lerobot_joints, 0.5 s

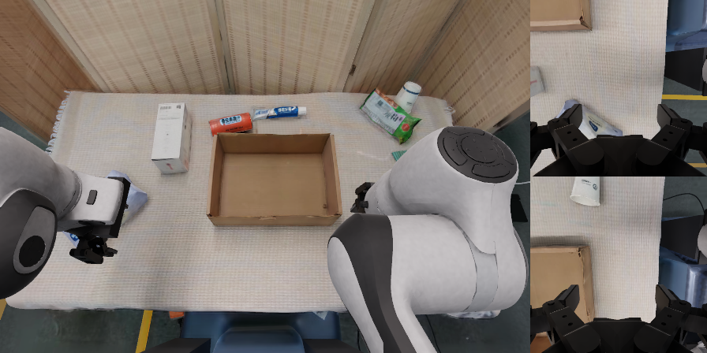R joints 2 -40 2 -154 4 114 49, 329 -216 293, -1 3 -100, -100 2 1, 85. L joints 0 -39 3 -154 1 115 48, 336 264 289, 0 -2 -100, -100 3 0, 85. Camera 203 -33 852, 40 0 -92, 1 -100 0
{"right_j1.pos": 2.3, "right_j2.pos": -40.0, "right_j3.pos": 2.2, "right_j4.pos": -154.2, "right_j5.pos": 3.6, "right_j6.pos": 113.8, "right_j7.pos": 48.8, "right_grip.pos": 100, "left_j1.pos": -0.1, "left_j2.pos": -38.7, "left_j3.pos": 2.8, "left_j4.pos": -153.9, "left_j5.pos": 0.9, "left_j6.pos": 115.0, "left_j7.pos": 48.2, "left_grip.pos": 100}

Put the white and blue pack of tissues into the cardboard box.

{"right_j1.pos": 6.8, "right_j2.pos": -33.0, "right_j3.pos": 9.4, "right_j4.pos": -152.7, "right_j5.pos": 12.0, "right_j6.pos": 119.3, "right_j7.pos": 61.5, "right_grip.pos": 100, "left_j1.pos": 0.2, "left_j2.pos": -31.7, "left_j3.pos": 9.9, "left_j4.pos": -152.1, "left_j5.pos": 1.5, "left_j6.pos": 120.3, "left_j7.pos": 59.9, "left_grip.pos": 100}
